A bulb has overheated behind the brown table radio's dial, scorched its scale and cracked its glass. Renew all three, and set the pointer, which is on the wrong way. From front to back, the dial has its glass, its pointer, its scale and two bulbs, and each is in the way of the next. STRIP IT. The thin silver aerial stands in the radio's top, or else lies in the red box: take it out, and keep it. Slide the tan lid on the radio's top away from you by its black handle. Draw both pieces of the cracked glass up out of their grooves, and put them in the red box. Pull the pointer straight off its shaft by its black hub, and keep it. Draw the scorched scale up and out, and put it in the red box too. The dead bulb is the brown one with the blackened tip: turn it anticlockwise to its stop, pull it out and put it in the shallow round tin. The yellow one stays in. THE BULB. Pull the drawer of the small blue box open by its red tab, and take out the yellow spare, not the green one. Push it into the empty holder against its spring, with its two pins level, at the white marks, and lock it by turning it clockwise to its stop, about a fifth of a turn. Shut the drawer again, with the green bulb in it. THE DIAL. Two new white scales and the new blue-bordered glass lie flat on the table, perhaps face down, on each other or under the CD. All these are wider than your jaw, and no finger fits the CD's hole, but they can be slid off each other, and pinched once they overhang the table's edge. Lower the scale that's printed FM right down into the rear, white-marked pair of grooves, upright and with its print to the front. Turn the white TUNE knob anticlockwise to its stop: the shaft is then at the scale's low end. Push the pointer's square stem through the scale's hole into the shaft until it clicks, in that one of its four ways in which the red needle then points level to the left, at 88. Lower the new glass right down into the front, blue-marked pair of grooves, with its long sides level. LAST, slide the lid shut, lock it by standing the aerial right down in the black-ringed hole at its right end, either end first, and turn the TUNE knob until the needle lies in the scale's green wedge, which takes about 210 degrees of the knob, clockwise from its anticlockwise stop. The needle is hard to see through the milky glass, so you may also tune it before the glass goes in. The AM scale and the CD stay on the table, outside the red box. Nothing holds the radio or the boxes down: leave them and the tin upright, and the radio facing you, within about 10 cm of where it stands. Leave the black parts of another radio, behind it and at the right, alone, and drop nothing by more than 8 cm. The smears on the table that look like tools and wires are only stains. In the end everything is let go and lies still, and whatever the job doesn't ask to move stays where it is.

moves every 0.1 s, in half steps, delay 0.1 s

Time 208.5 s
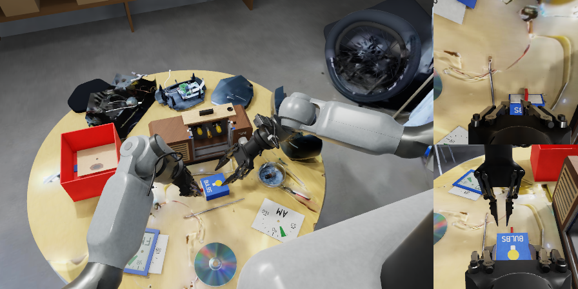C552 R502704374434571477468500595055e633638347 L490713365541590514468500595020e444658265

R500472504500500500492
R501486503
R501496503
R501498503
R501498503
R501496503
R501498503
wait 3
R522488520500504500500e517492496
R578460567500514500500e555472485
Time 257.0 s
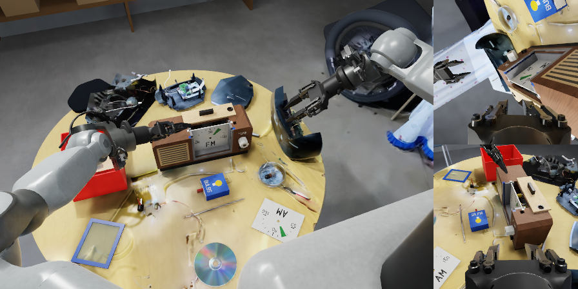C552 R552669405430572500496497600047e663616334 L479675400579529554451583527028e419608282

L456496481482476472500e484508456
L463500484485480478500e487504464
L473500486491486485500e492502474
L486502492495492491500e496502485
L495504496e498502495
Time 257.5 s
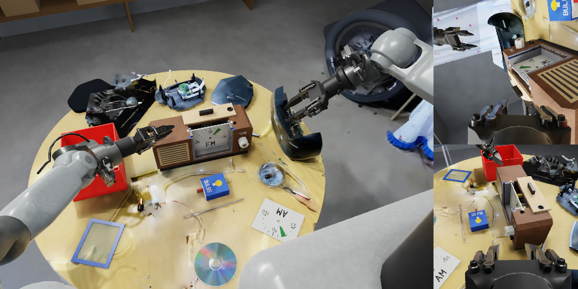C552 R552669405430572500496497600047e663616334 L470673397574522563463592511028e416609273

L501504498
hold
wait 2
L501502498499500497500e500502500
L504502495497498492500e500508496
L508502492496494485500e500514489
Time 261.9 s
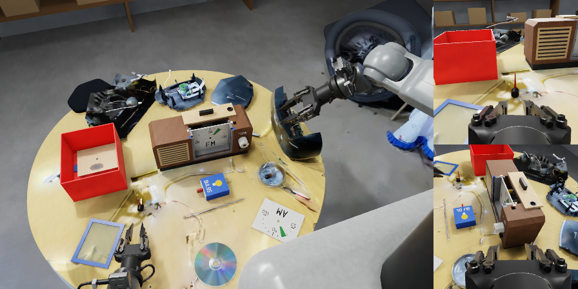C552 R548678411430571513502483599047e663619332 L444714341490538592599500510028e419620219

R462568496517508501500e498522490
R458564490518508504500e498524490
R458558486518510508500e499524487
R460554478518510510500e500524485
R462548472518510510500e500524485
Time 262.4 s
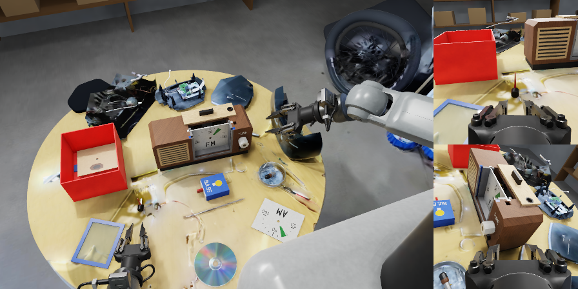C552 R539691413430562534514465593047e663624330 L444714341490538592599500510028e419620219

R464538467517512512500e500524485
R467528461514512513500e501522483
R472522459511510514500e501520483
R478514462510512513500e500520485
R486510463508512512500e500518485
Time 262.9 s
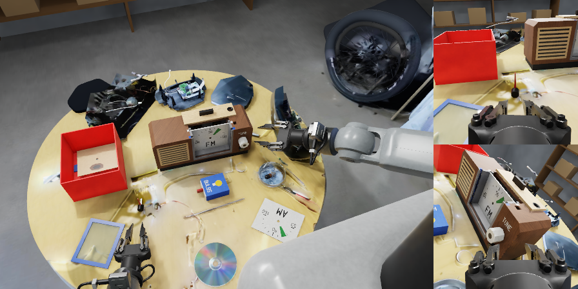C552 R533695408429548552530454584047e664628326 L444714341490538592599500510028e419620219

R486506463506510511500e501514487
R491506470503508508500e500512489
R492502474501506507500e500510491
R495502482502504505500e501506494
R496504489e499504497
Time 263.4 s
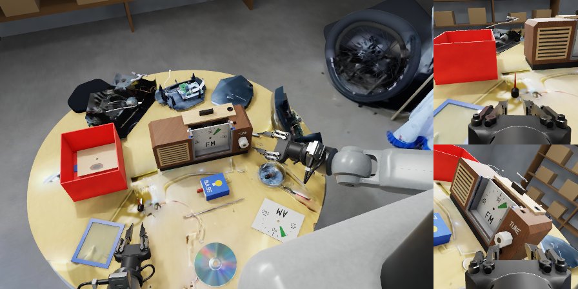C552 R532695402430540559540453579047e664631323 L444714341490538592599500510028e419620219

R496504494
R497500497
R497500497
R497500497
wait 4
R497502501e497504501
R492504503502506505500e491516500
R489508506507512510500e481530498
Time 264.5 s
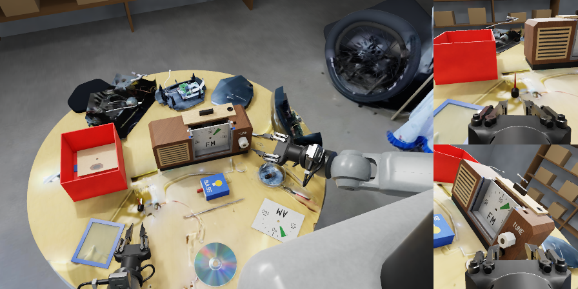C552 R531695403430538561542452577047e662633323 L444714341490538592599500510028e419620219

R483518499508518512500e473544497
R482522492507522514500e466554494
R479520484508522517500e460560491
R481520479507524518500e457560488
R486520472507526518500e454560484
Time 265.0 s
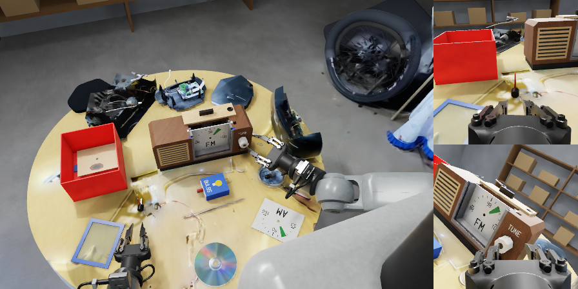C552 R528696403441522577563453562047e655644321 L444714341490538592599500510028e419620219

R488518467506524516500e457554483
R494516464502520514500e462546481
R496512470501514512500e472534485
R497510481501508507500e482520490
R497508492e491510496
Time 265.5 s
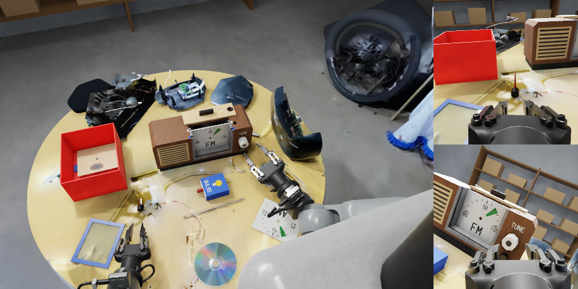C552 R528698397452512587577459548047e648654318 L444714341490538592599500510028e419620219

R499504497
hold
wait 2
R492506518e489504506
R473510551e468512519
R467506564e461514524
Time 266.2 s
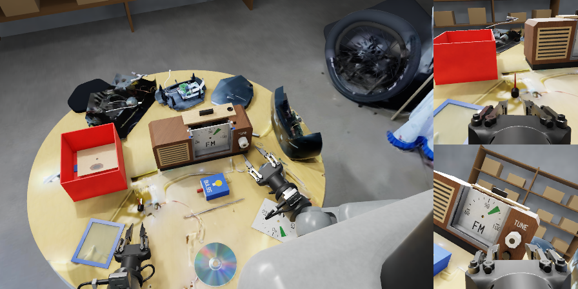C552 R526701399452513587577459549047e645655318 L444714341490538592599500510028e419620219

R479494543e476508516
R491494516
R498498504
hold
hold
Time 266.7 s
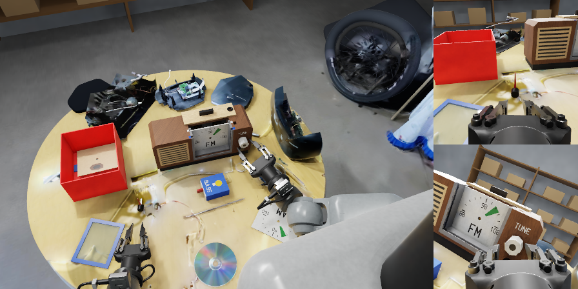C552 R523700405452512587577459548047e642657321 L444714341490538592599500510028e419620219

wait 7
R500500500501500498495
R500500500500500500495
R500500500500500500492
R500500500500500500492
R500500500500500500492
R500500500500500500492
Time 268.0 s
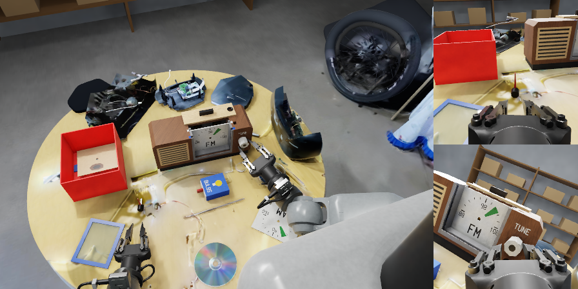C552 R523700405452512587577459548036e641657321 L444714341490538592599500510028e419620219

R500500500500500500492
R501502498500500500492
R499502497500500500492
R499502497500500500495
R499502497498500499495
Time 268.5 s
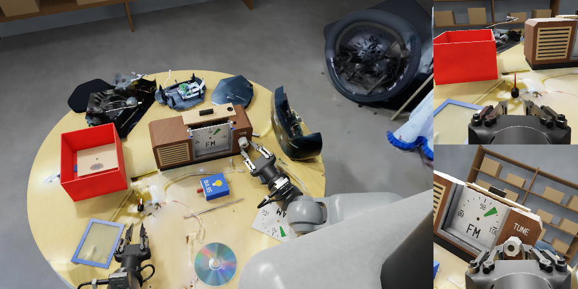C552 R523700405452512587577459548032e641656321 L444714341490538592599500510028e419620219

R499502497514496473506
R499502497529492445500
R499502497534490437500
R498500499534490438500
R498500499534490438500
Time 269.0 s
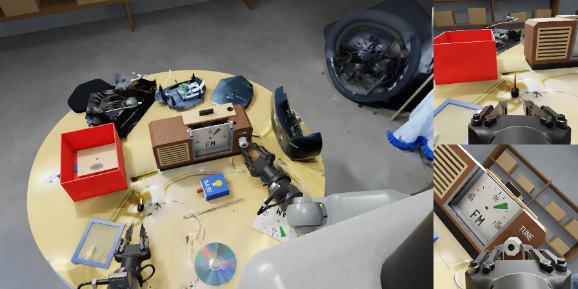C552 R523700405453513587548421537031e641654325 L444714341490538592599500510028e419620219

R496500498536490437500
R496498498521494463500
R495498498506496492500
R495500496500498500514
R497500497500500500514
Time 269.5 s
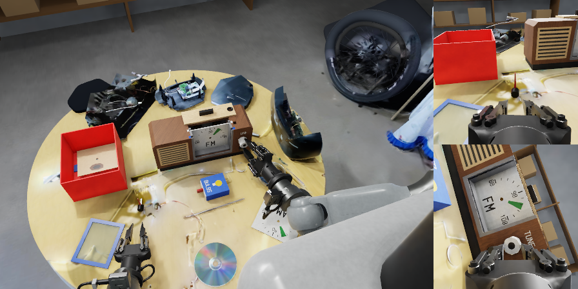C552 R523700405453512587523406526035e640651330 L444714341490538592599500510028e419620219

R497500497500500500511
R495500496
R495498496
R495498496
R495498496
R495500496
R495500496
R497500497
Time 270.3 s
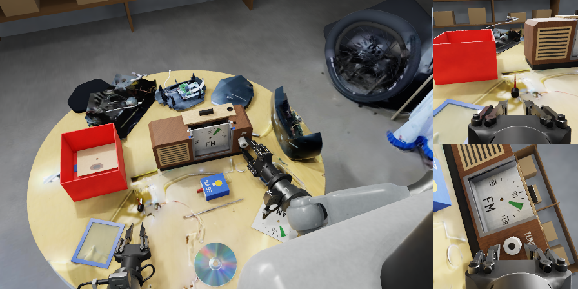C552 R523700405453512587523406525045e640651330 L444714341490538592599500510028e420622220

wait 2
L496516533e507526510
L489540594500504500500e521574536
L488540613501506498500e526584544
L480516565e515544526
L484504517
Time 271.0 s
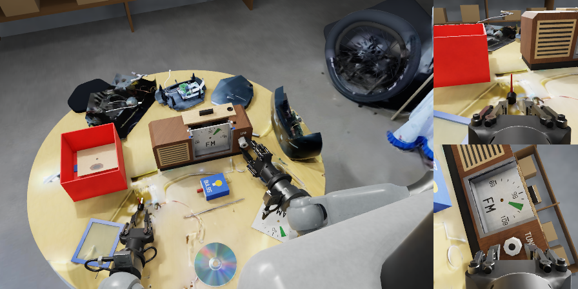C552 R523700405453512587523406525045e640651330 L443720357494538592600499507028e423631224

L497504501
hold
hold
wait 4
L500500500500500500473
L500500500500500500473
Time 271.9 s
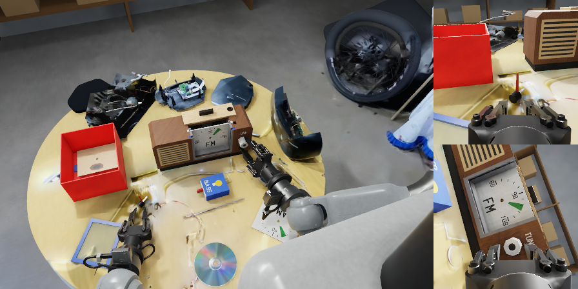C552 R523700405453512587523406525045e640651330 L443720357494538592600500507018e423633225

L500500500500500500483
hold
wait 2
L500492500
L500482500
L500476500
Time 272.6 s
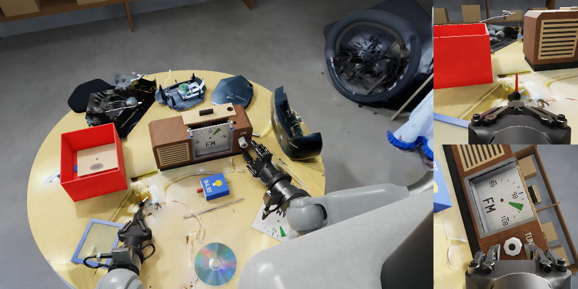C552 R523700405453512587523406525045e640651330 L443719357494538592600499507000e423632225

L497474501
L497484501
L497492501
L499496502
L499496502
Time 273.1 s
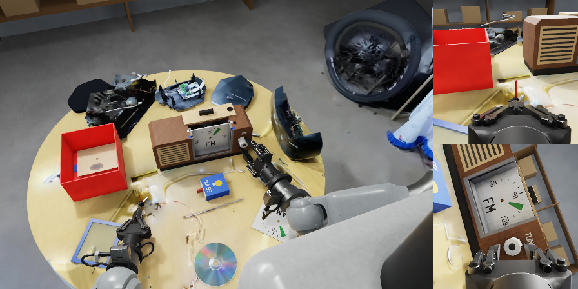C552 R523700405453512587523406525045e640651330 L443717357494538592600499507000e422630224

L497496501
L497498501
hold
L497496501
L497496501
L497498501
L497498501
L497496501
L497496501
L497496497502500501514
L497494492502498501510
L499494488499498502518
L503494488500500500511
L502496490500502500507
L500498489500502500512
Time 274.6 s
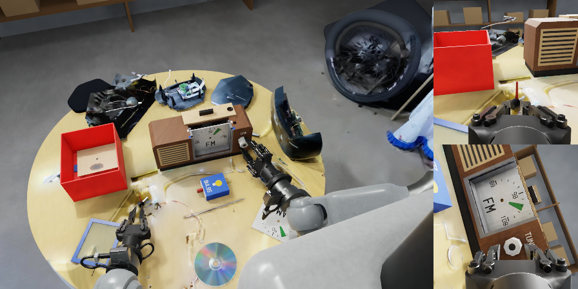C552 R523700405453512587523406525045e640651330 L443715355493538592600500508020e421628223

L500496489500500500510
L502498490500500500507
L502498495
hold
hold
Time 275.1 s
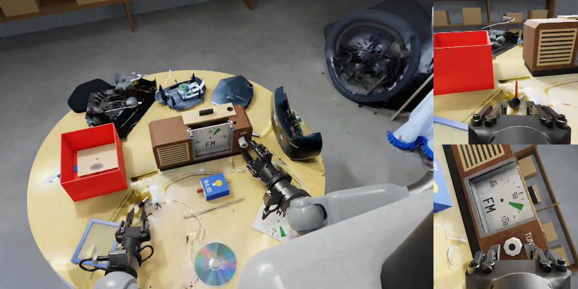C552 R523700405453512587523406525045e640651330 L443715354493538592600499507030e421627223

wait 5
L499502502499502502500e499498502
L499502506499510502500e495492507
L499504513499522502500e490486513
L490504513499528502500e486480516
L483504508497530503500e486476518
L478504501497530503500e486474516
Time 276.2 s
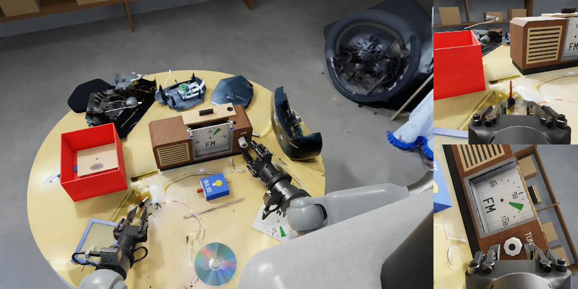C552 R523700405453512587523406525045e640651330 L445716355512539591599500487030e419624225

L473500497497526503500e487476514
L472502494497520503500e491480511
L479498497497512503500e495488507
L489500500e497496501
L497498503
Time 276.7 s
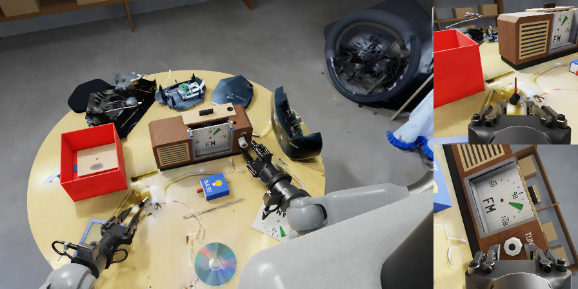C552 R523700405453512587523406525045e640651330 L441716354526542587596501471030e416619228

hold
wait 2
L498500504500502500500e500502504
L499502506500510500500e500504511
L500504509500520500500e497506521
L494504508497528501500e495504531
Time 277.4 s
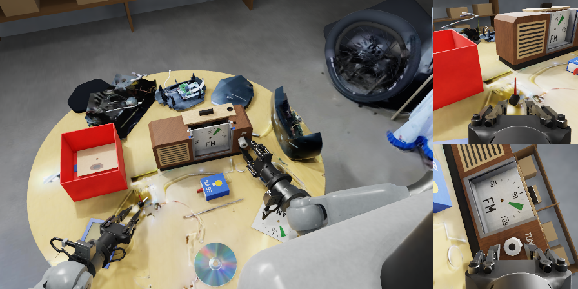C552 R523700405453512587523406525045e640651330 L442716355533542584593500463030e416619230

L484504506497532503500e495502537
L477500503496530505500e494500539
L477500498494526504500e495498535
L477496497494522504500e496498529
L483498499497514503500e497498521
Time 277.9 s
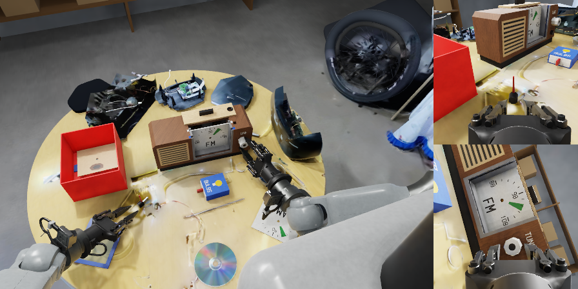C552 R523700405453512587523406525045e640651330 L439716354553547571580499440030e415620237

L490500502e498500510
hold
hold
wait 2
L506504507506502496500
L510510511510504491500
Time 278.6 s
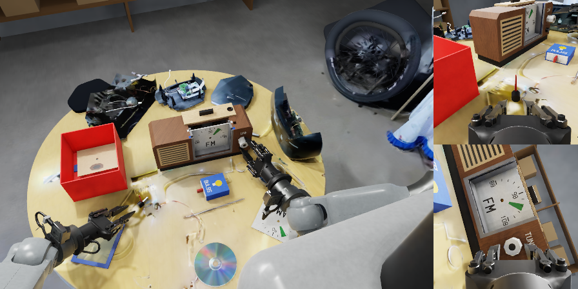C552 R523700405453512587523406525045e640651330 L438716355556545570578500438030e415621240

L512518512510502491500
L508518512510502493500
L508514512504500495500
L505510513
L504506511
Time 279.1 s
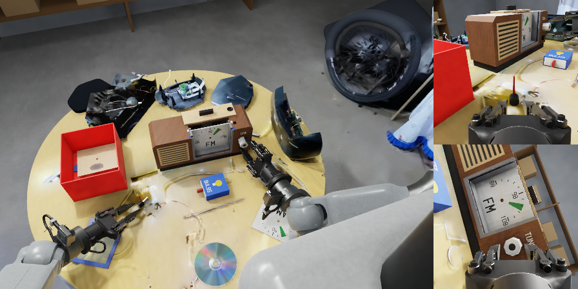C552 R523700405453512587523406525045e640651330 L441719358559538571577500436030e417627245

L505504509
L505504509
L505504509
L503502508
L501502507e505512498
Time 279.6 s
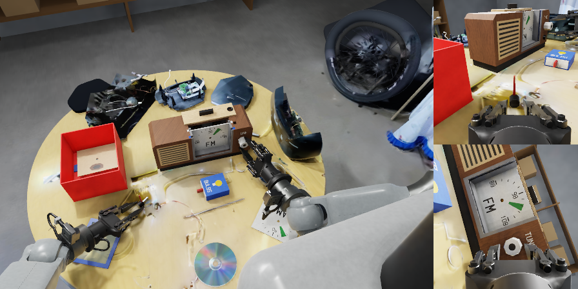C552 R523700405453512587523406525045e640651330 L443720360559538571577499436030e418628246

L501504507e507514499
L503502503
hold
hold
hold
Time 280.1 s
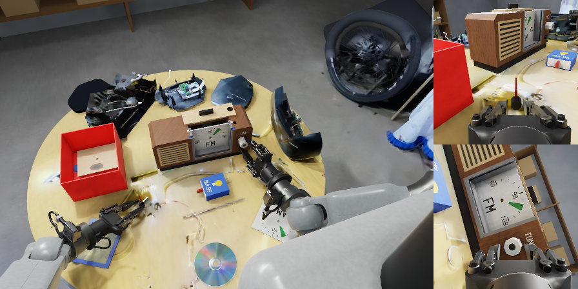C552 R523700405453512587523406525045e640651330 L443720361559538571577500436030e419630246

L501502498500500500471
L501502498500500500471
L500500500500500500481
L500500500500500500484
L500500500500500500484
